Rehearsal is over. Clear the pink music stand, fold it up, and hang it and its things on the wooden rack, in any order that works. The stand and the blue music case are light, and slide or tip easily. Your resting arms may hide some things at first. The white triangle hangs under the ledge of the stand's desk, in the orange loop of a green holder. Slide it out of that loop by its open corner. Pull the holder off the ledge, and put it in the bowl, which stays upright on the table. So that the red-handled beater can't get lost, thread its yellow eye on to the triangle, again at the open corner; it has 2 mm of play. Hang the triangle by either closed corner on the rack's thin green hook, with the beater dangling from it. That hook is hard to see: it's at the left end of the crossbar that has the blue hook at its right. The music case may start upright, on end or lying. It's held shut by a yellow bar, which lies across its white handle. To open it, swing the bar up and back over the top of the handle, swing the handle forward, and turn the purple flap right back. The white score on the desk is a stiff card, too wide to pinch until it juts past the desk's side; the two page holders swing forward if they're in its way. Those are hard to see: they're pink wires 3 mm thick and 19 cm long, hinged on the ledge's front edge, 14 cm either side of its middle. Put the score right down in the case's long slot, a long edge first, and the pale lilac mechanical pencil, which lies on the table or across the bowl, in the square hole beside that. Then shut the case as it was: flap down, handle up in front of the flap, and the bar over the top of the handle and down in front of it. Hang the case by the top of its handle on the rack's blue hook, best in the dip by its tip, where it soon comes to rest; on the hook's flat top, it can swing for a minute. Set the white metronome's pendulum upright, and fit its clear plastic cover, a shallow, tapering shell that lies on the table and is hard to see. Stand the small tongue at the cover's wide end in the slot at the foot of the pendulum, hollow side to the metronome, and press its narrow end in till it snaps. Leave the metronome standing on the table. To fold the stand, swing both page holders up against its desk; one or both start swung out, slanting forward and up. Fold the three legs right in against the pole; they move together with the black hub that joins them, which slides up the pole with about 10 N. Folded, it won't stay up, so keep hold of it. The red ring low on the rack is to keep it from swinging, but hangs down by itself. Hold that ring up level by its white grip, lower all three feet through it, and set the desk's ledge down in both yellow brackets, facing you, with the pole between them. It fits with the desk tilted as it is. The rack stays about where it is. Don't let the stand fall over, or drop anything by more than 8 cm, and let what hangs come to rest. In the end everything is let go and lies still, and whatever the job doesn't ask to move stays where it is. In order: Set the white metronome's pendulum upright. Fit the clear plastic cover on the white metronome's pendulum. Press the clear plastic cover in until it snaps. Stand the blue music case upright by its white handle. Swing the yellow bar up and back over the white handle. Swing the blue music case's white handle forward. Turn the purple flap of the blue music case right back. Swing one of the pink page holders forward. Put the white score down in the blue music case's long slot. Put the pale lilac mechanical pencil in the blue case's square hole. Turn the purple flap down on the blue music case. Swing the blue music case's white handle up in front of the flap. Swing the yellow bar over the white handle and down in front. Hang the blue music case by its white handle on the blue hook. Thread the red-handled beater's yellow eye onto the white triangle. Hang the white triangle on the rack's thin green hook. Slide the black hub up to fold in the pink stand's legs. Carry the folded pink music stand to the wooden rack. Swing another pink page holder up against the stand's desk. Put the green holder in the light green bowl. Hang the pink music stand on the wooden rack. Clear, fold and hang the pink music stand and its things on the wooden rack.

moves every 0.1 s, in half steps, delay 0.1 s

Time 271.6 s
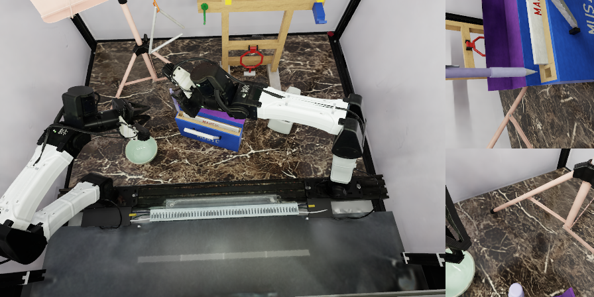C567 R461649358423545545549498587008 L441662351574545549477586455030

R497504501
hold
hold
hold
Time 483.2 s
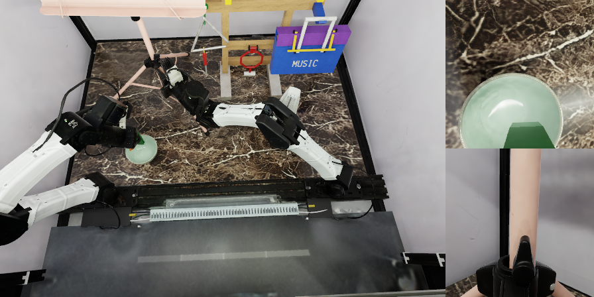C567 R443661396436478573575499566019 L424685338517593533598486489024

R490590508487502475490 L505548503
R491590506487502475490 L507540504505500496490
R491592506487502475490 L507538504
R491592506487502475490 L505538503
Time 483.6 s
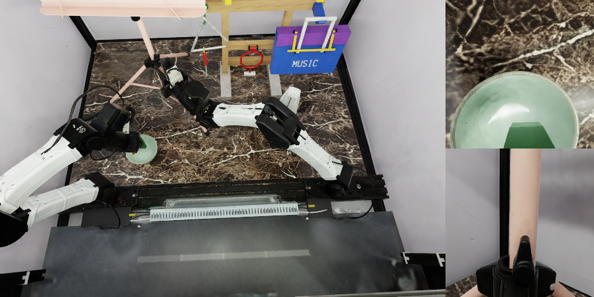C567 R443661396436478573575499566019 L424692338517593533598486489024

R491590506487502475490 L503538502
R490590508487502475490 L504538500
R491592506487502475490 L504534500
R491592506487502475490 L504530500
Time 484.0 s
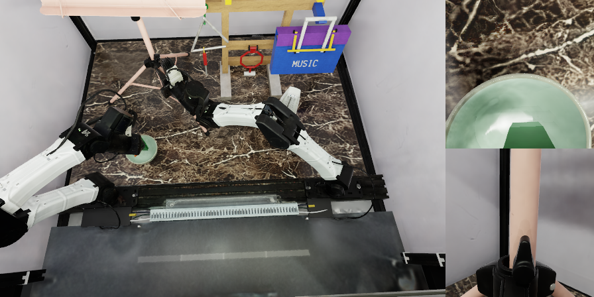C567 R443661396436478573575499566019 L424697338517593534598486489024

R491592506487502475490 L504528500
R491590506487502475490 L503528499
R491590506487502475490 L501530498
R491590506487502475490 L502526497
